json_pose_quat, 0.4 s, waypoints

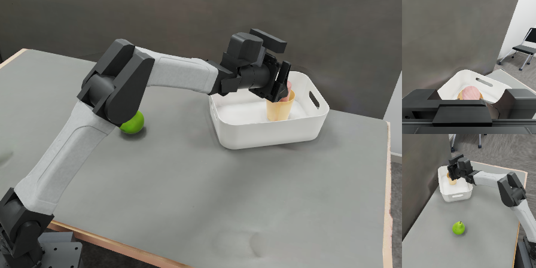R 538 423 97, 74 58 -33, 62 -79 1, 51. Camera 313 -457 688, 3 77 -64, 100 -3 0
{"arm": {"position": [0.538, 0.423, 0.097], "rotation": [0.185, -0.771, -0.269, -0.546], "gripper": 0.051}}

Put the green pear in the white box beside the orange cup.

{"arm": {"position": [0.468, 0.382, 0.153], "rotation": [0.186, -0.777, -0.278, -0.534], "gripper": 0.074}}
